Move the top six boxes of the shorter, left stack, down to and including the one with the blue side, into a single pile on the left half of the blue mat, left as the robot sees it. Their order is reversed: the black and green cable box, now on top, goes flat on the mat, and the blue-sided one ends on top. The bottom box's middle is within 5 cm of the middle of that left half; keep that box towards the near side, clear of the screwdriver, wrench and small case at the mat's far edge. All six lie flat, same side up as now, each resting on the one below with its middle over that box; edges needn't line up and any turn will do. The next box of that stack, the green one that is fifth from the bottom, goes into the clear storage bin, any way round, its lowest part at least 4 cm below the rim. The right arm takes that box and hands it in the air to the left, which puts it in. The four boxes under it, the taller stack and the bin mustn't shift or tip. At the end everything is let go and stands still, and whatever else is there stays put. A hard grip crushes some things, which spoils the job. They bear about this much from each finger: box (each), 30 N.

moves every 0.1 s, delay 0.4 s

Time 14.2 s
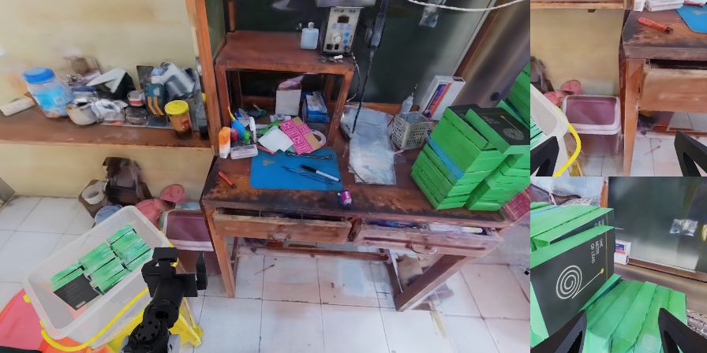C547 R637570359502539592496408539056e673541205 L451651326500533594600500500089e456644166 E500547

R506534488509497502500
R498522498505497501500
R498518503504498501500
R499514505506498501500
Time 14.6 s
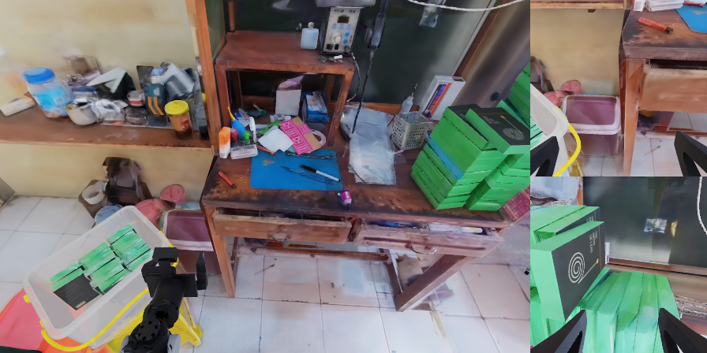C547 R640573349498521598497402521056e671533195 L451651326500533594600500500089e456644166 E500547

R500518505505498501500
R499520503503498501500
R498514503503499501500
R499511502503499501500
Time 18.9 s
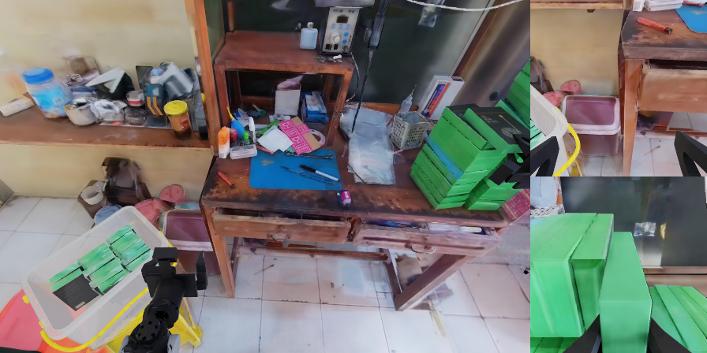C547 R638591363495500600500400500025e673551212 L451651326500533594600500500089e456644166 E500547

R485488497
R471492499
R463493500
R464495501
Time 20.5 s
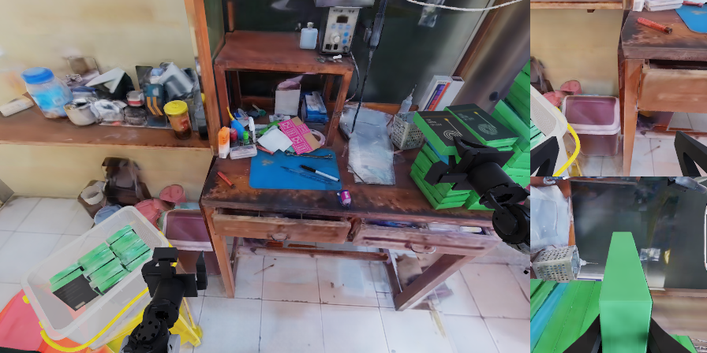C547 R604593364498505600499400505025e670564225 L451651326500533594600500500089e456644166 E500547

R476512508499501500500
R468523509497501500500
R474515506
R476507507499500501500
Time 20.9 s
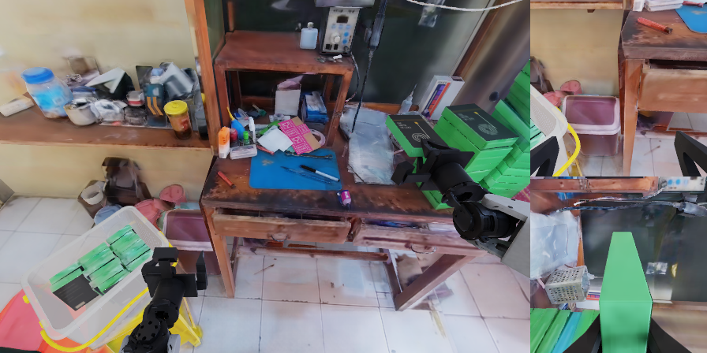C547 R591596367497507600500400507025e666575235 L451651326500533594600500500089e456644166 E500547

R477506510
R469510513500501500500
R475507508
R476507507499500501500
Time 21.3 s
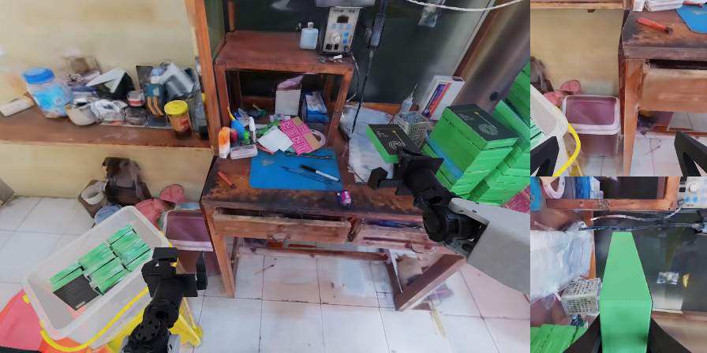C547 R581605369498512599500401512025e661584241 L451651326500533594600500500089e456644166 E500547

R476507510499502500500e480524516
R469510513e474529521
R474507507
R476514505498500500500
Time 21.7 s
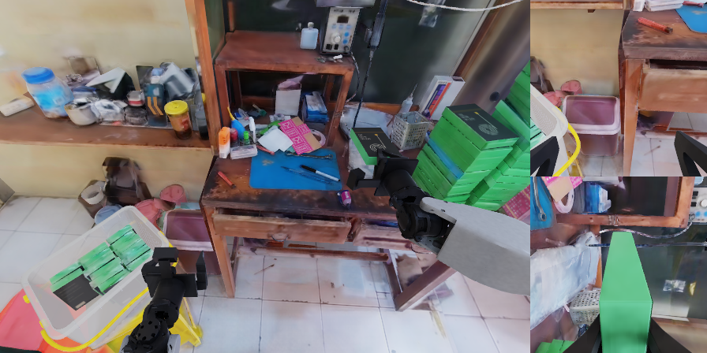C547 R572610372499514599500401514025e655591249 L451651326500533594600500500089e456644166 E500547

R476514508497501499500
R467514511498501501500
R473514504
R474515504498500502500e472531501
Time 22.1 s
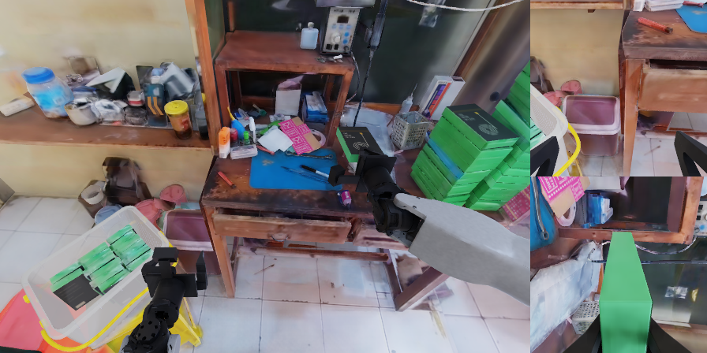C547 R563613376501515599500401515025e647599255 L451651326500533594600500500089e456644166 E500547

R476514508e466533502
R468514512499502501500
R473514504
R475513504498500501500
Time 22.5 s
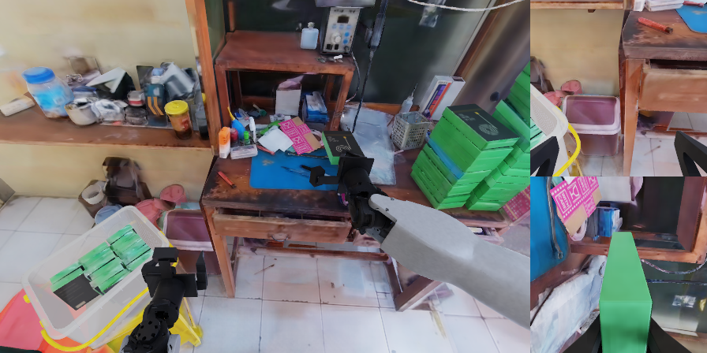C547 R553618379502519598500402519025e636611257 L451651326500533594600500500089e456644166 E500547

R476511509499501500500e466523502
R469513512499502500500e457526505
R474509505
R474512503498500501500
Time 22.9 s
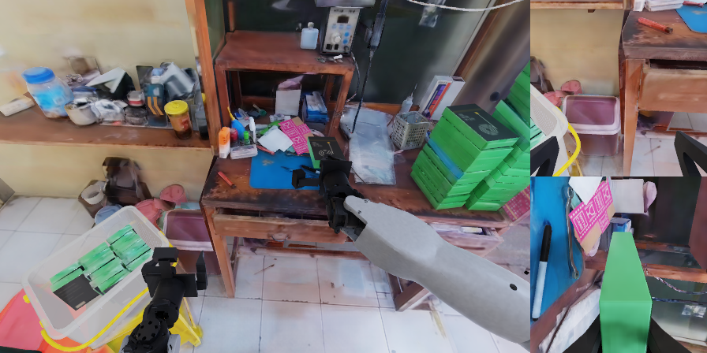C547 R543624382503522598500402522025e624621259 L451651326500533594600500500089e456644166 E500547

R475513508498501500500e465518501
R470513512498501500500e454522500
R475507506
R473512502
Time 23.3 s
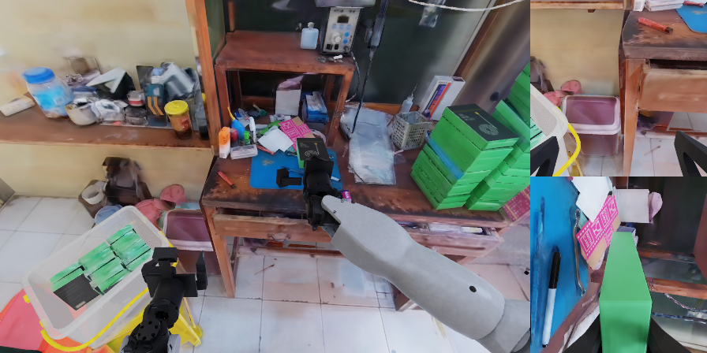C547 R534628385504523597500403523025e612628261 L451651326500533594600500500089e456644166 E500547

R472514504499501500500e462516495
R470512507e453518494
R472509502e460516491
R473510498
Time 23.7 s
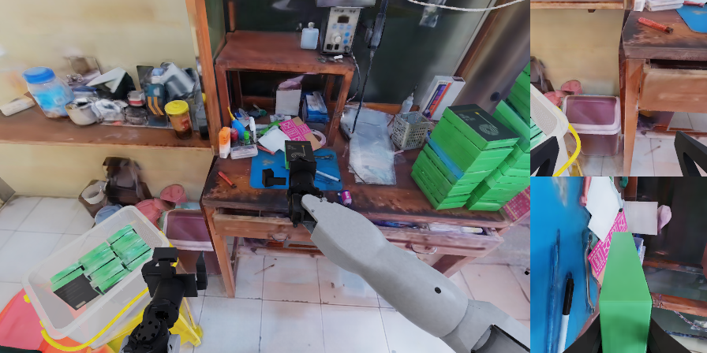C547 R525633388505526596500403526025e599634261 L451651326500533594600500500089e456644166 E500547

R479508499
R485506502e470510490
R489502504e467512486
R486503500
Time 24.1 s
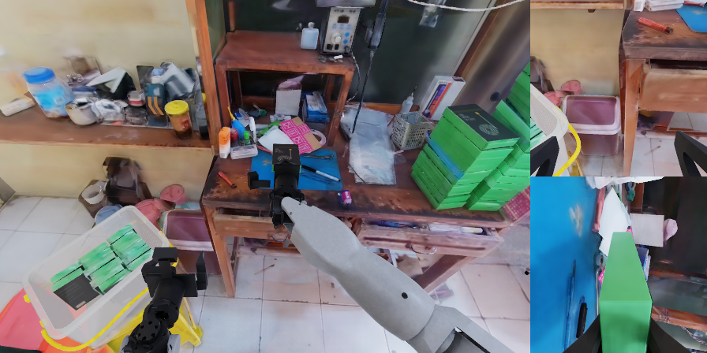C547 R515637389506527596501404527025e586639260 L451651326500533594600500500089e456644166 E500547

R482509496
R491504499e477507487
R496500501e474508485
R495501500
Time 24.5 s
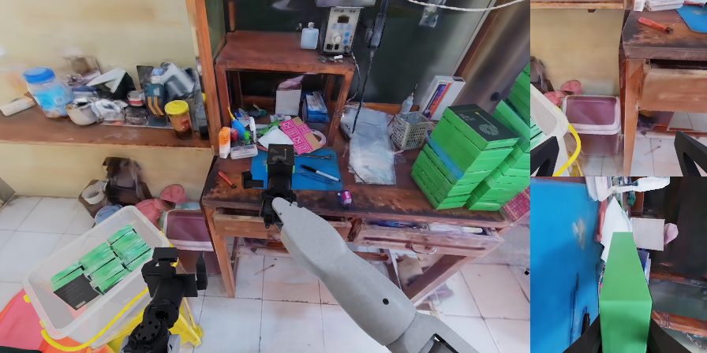C547 R511639391508526596501403526025e577642257 L451651326500533594600500500089e456644166 E500547

R487506496
R490504499e478504489
R496501501e476505487
R496502499
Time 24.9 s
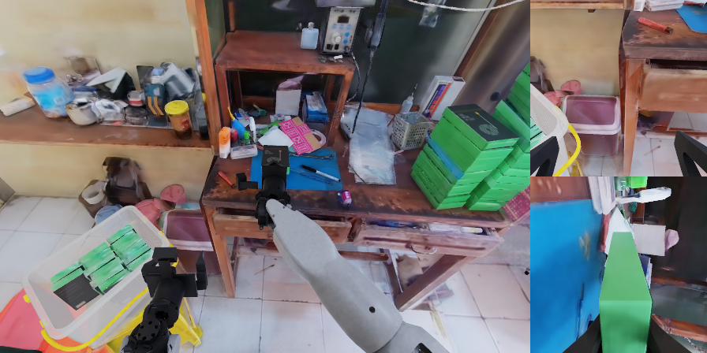C547 R508639391507526596501403526025e569644253 L451651326500533594600500500089e456644166 E500547

R495501498
hold
hold
hold
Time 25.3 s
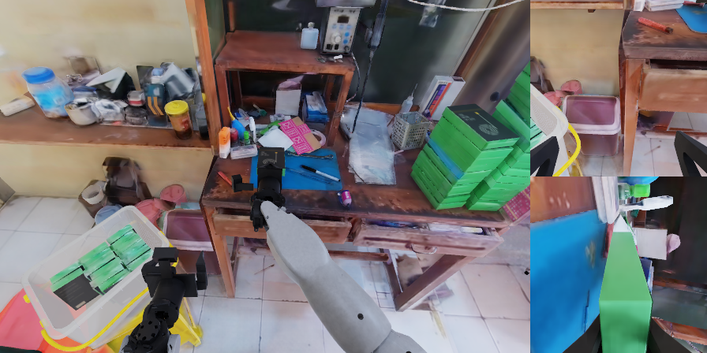C547 R505641390507526596501404526025e562645250 L451651326500533594600500500089e456644166 E500547

hold
R502504500
R503508500500499501500
R504513499
R504514498e491504488
R502512499497500500518e489503491
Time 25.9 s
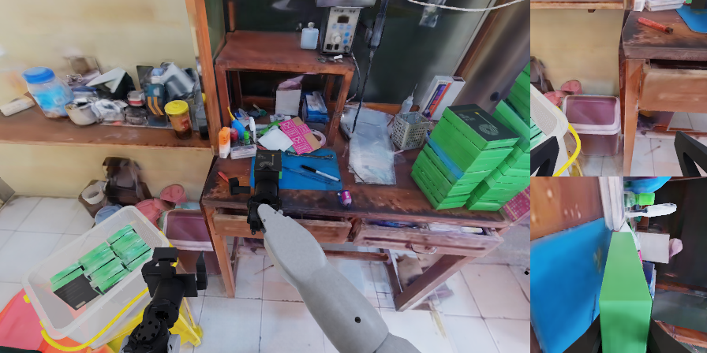C547 R503642389506526596501404526025e561646248 L451651326500533594600500500089e456644166 E500547

R499507500496500501518
R494502501492499502528
R497498503489500502518
R498496501490500501511
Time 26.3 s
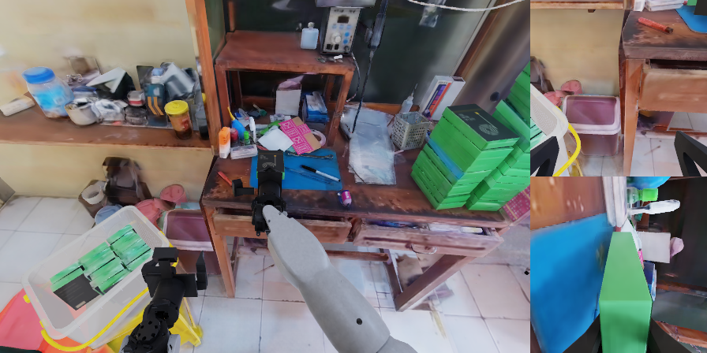C547 R506645390506526596501403526028e561646247 L451651326500533594600500500089e456644166 E500547

R498499499491500501500
R499501494494500500500e496500499
R498501491497500500500e496502493
R495501484
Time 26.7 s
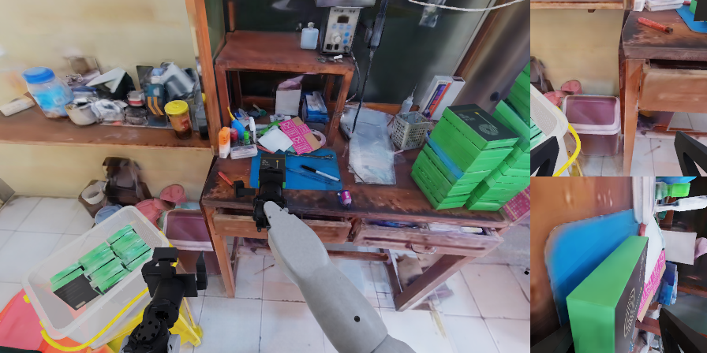C547 R506649390506539592502408539059e559646248 L451651326500533594600500500089e456644166 E500547

R497503481
R499502480
R499502480
R511494484e504506484
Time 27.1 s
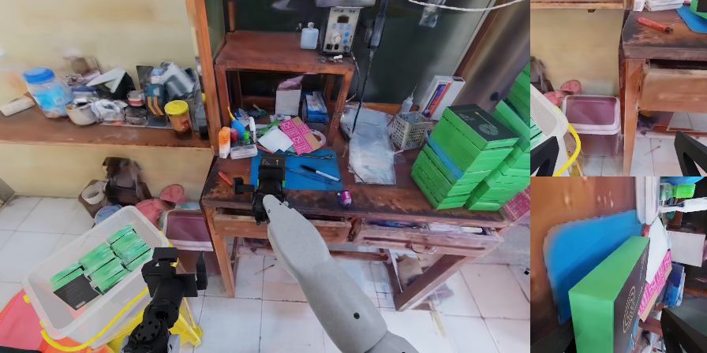C547 R506648388506545589502411545060e559646249 L451651326500533594600500500089e456644166 E500547

R521486488e509505486
R535477493498500501500
R545473496496501499500
R552467505495502498500
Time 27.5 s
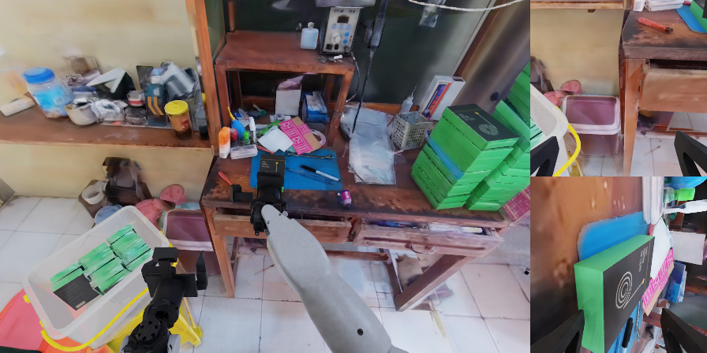C547 R505647381505545589502411545060e560647244 L451651326500533594600500500089e456644166 E500547

R550465511493501498500
R548464514492501498500
R548463514493501498500
R547464513493501498500
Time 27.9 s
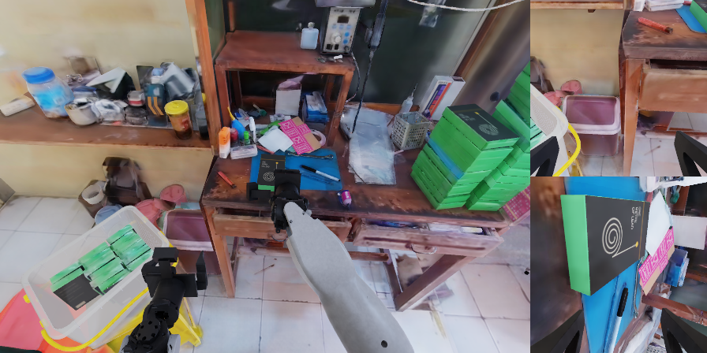C547 R518640378506550586502414550060e567648242 L451651326500533594600500500089e456644166 E500547

R547466513492501498500
R547466513492501498500
R548464514492501498500
R548466513492501498500
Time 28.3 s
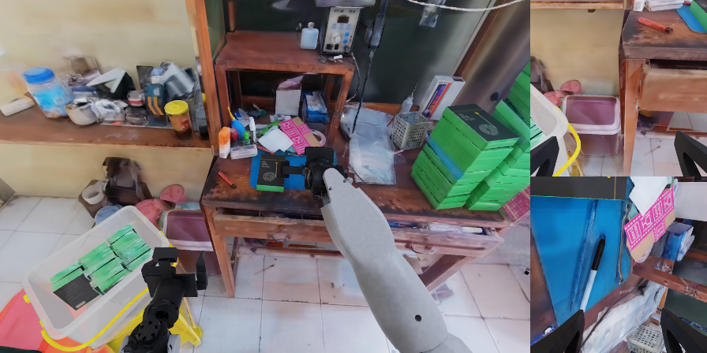C547 R538628382509560579500420560060e577643253 L451651326500533594600500500089e456644166 E500547

R548466514492501498500
R549468513491501498500
R549467513491501498500
R549465513492501498500
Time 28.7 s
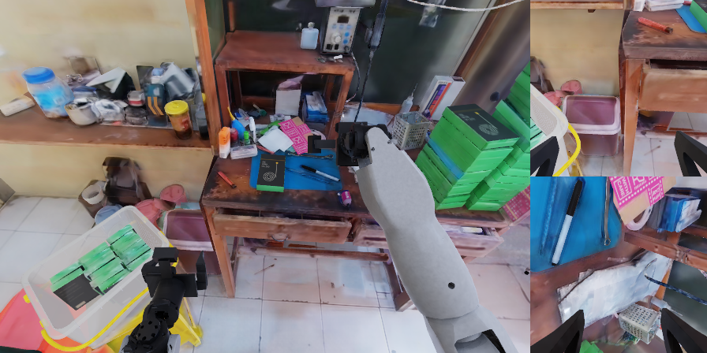C547 R557615387511569571499428570060e587636264 L451651326500533594600500500089e456644166 E500547

R549465513492501498500
R549466513491502498500e532459526
R549466513491502498500e535456524
R548468511493502497500
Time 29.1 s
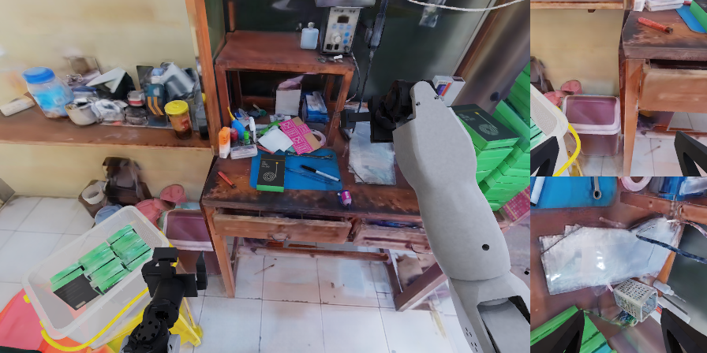C547 R576603391514577562498438578060e595625275 L451651326500533594600500500089e456644166 E500547

R540474509495501498500
R533480508495501499500
R521490504496501499500e529472502
R529491504498502499500
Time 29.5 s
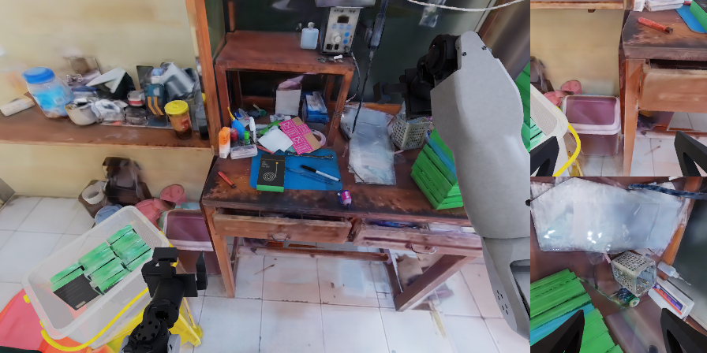C547 R595591396518584551497448586060e606611285 L451651326500533594600500500089e456644166 E500547

R534492506498501500500
R535493508
R524494506498501500500e520479499
R521495504e522479497
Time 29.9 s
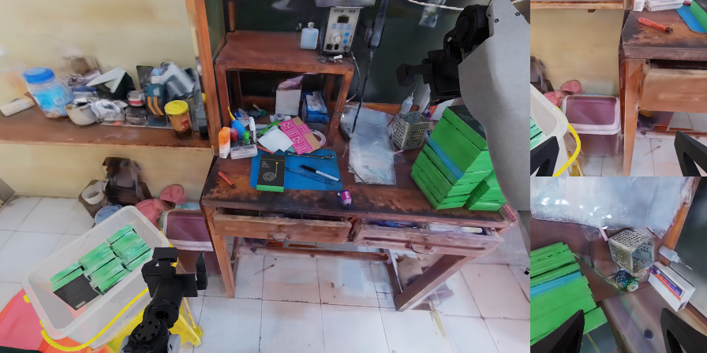C547 R606584399520586546497453588060e616599288 L451651326500533594600500500089e456644166 E500547

R525495504
R525495505
R518501503
R512501502e514488496
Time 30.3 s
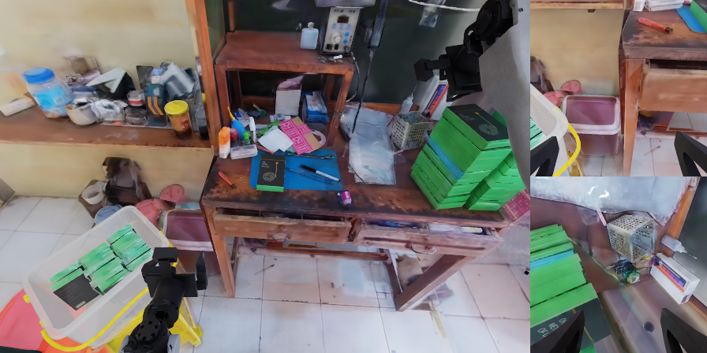C547 R616583402520588544497456590060e621594288 L451651326500533594600500500089e456644166 E500547

R510500502e516486495
R512495500
R511495500
R507498501
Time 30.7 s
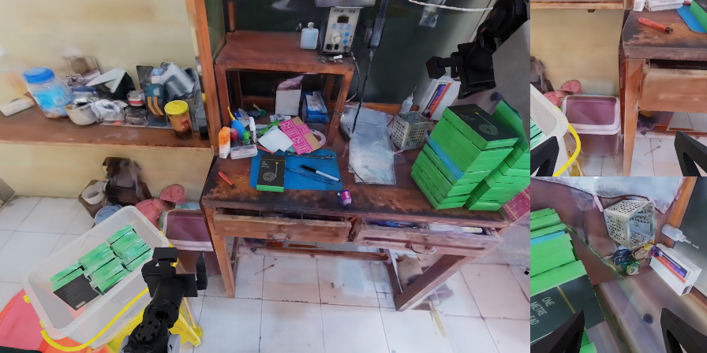C547 R624583404521588544497456590060e625590288 L451651326500533594600500500089e456644166 E500547

R507501502e510490496
R507501502e512488496
R510497500
R508496499
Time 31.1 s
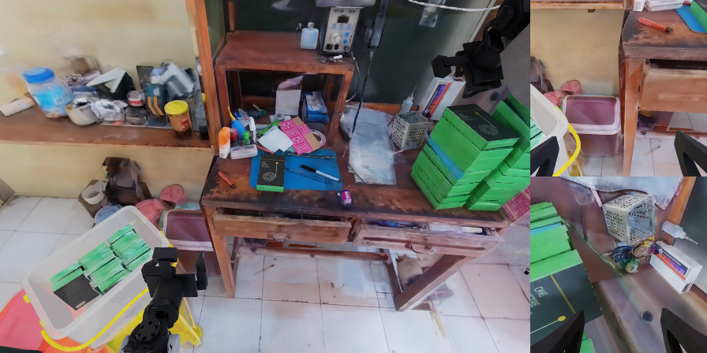C547 R627582404521588543497456590060e629586286 L451651326500533594600500500089e456644166 E500547

R503498499
hold
hold
R500502506500499501500
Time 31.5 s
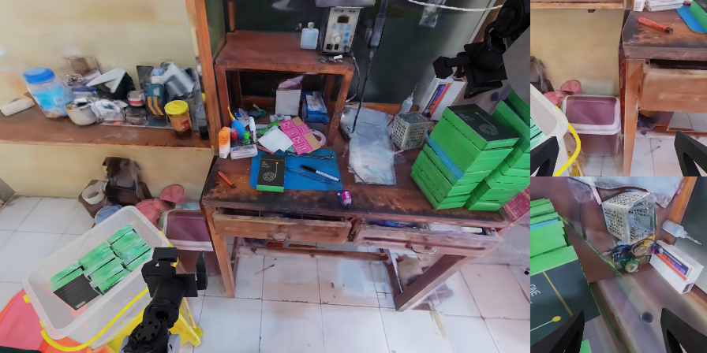C547 R629583405521588543497456590060e631584286 L451651326500533594600500500089e456644166 E500547

R500504513
R501510521500498501500
R498513526500496501500e488491513
R497520517e494495507
R499522506
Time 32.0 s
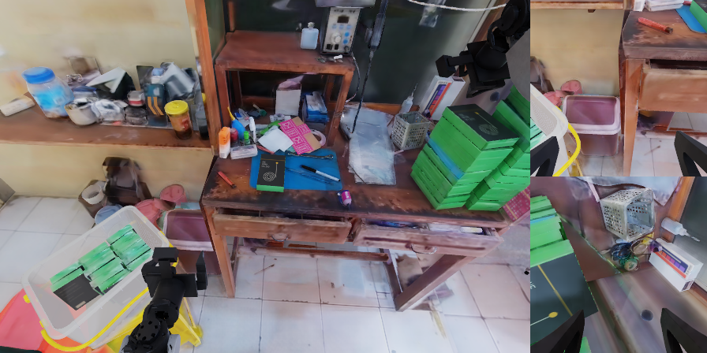C547 R631583406521588544497456590060e631583286 L451651326500533594600500500089e456644166 E500547

R500519497
R501522492
R503515484
R504505479
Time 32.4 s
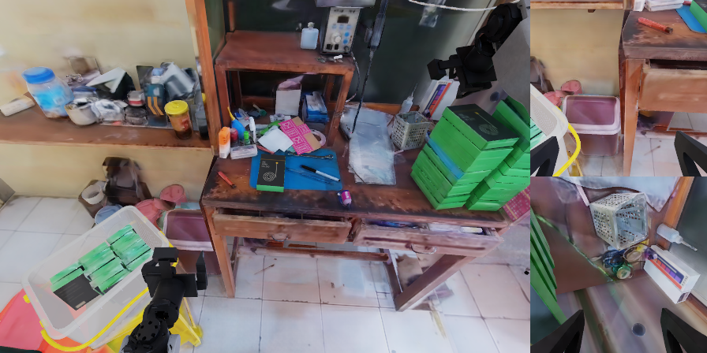C547 R631589414519588544495456590060e628581289 L451651326500533594600500500089e456644166 E500547

R505500475
R507501476e524498479
R506502476e524496478
R508501475
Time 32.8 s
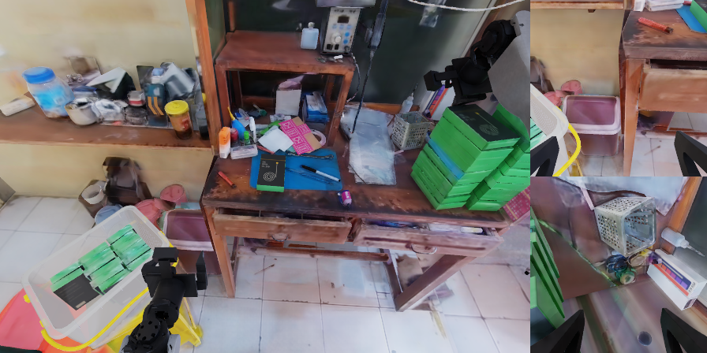C547 R631594411518587545494455589060e630585286 L451651326500533594600500500089e456644166 E500547

R506498481
R502495487
R501479496
R499466502e503479508
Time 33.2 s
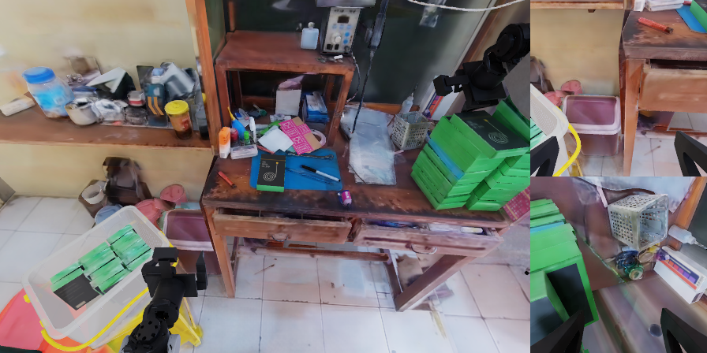C547 R632593403518587546494455589060e638585279 L451651326500533594600500500089e456644166 E500547

R498463496505499501500e513481495
R501461488511498502500
R506476472514498502500
R505494464515498503500
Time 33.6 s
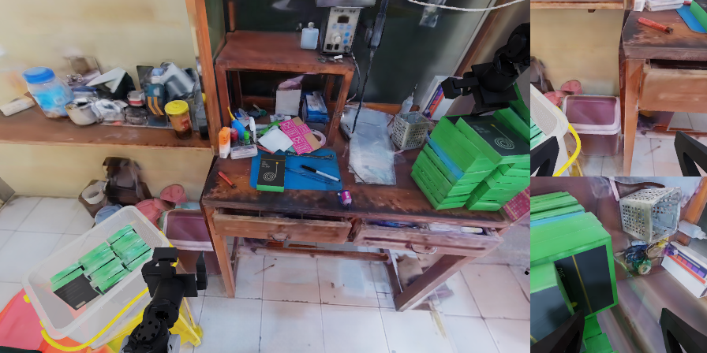C547 R633591398518588543495457590060e642584275 L451651326500533594600500500089e456644166 E500547

R504507472508498501500e526503458
R502507474508498501500e523500460
R500501479507498501500
R501498479508498501500
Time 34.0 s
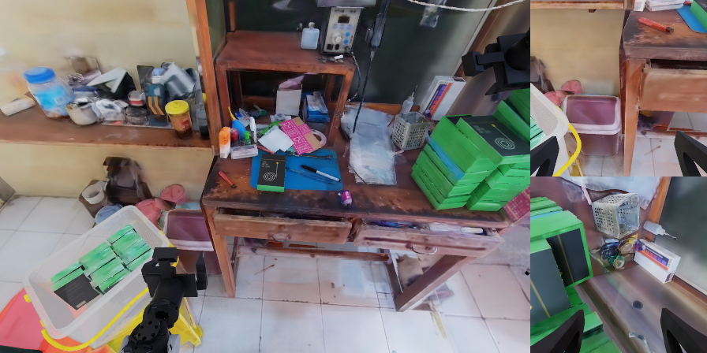C547 R632574394514580559494442581060e649579269 L451651326500533594600500500089e456644166 E500547

R501500481507499502500
R503503486504500501500
R502507485503499500500
R500504484506498501500
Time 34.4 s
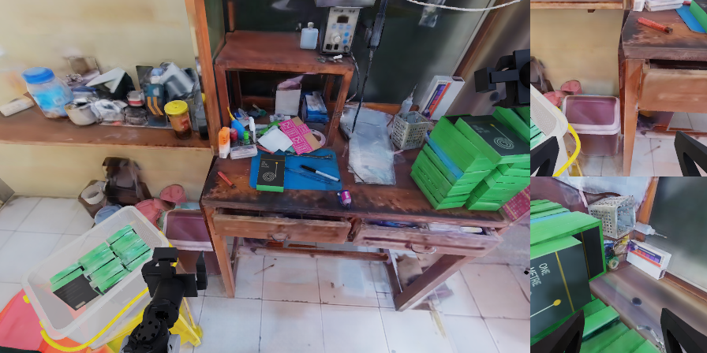C547 R632575385509572569492432573060e657580254 L451651326500533594600500500089e456644166 E500547

R502507480505499501500
R505506481505500501500
R502506484503499500500
R501508486502499500500
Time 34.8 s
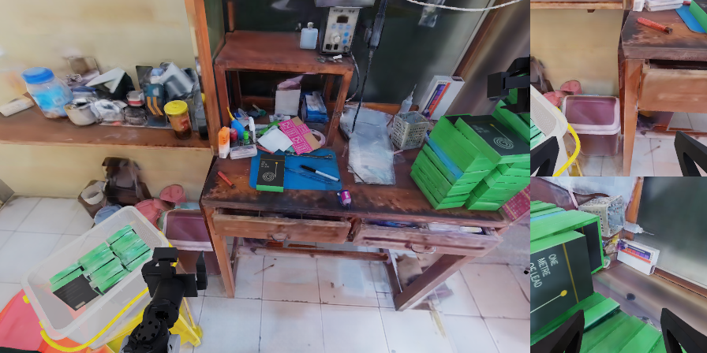C547 R632574380507565576493425565060e662578244 L451651326500533594600500500089e456644166 E500547

R503508488503499500500
R505508488502500500500
R505510487501500500500
R501508489501499500500
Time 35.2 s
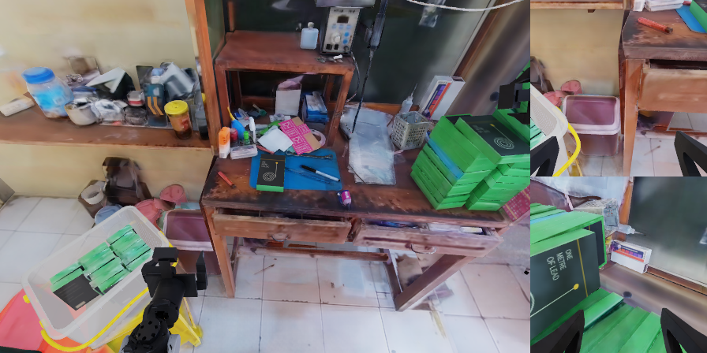C547 R633573374505559581494419559060e667572232 L451651326500533594600500500089e456644166 E500547

R498508490501498499500
R499509490501498499500
R501508490501499499500
R507505487502501499500
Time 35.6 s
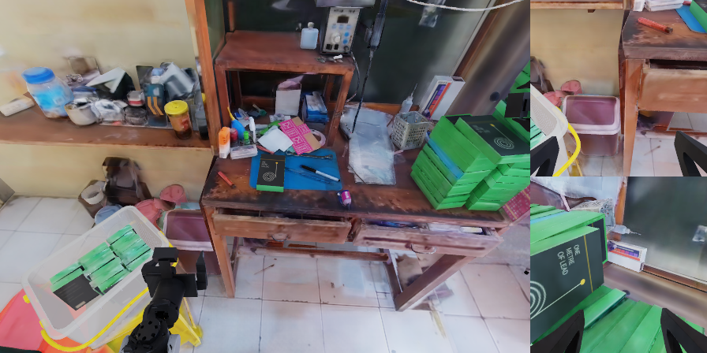C547 R634574371503554584495416554060e671562225 L451651326500533594600500500089e456644166 E500547

R507505482504500500500
R506497484505499500500
R506493480508498500500
R504491485508499500500
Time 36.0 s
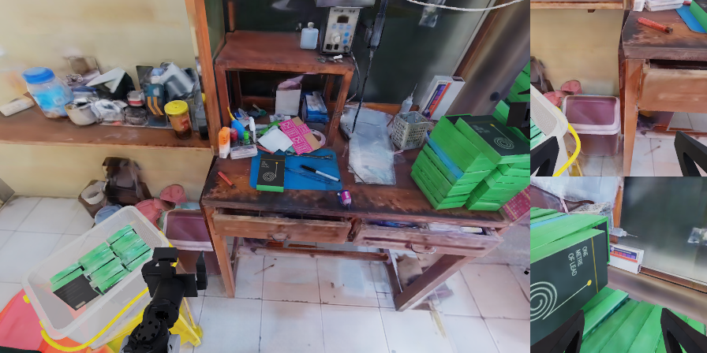C547 R634577368501551586495414551060e672545219 L451651326500533594600500500089e456644166 E500547

R505499476508499501500
R504501474511498502500
R507510466510497502500
R507504468514497502500
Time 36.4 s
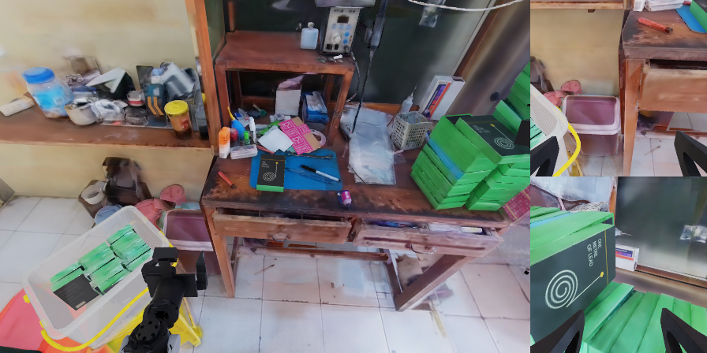C547 R636579361500544590495410544060e671529212 L451651326500533594600500500089e456644166 E500547

R505499481508498501500
R503510492507498501500
R501514498512497502500
R501530499509498503500
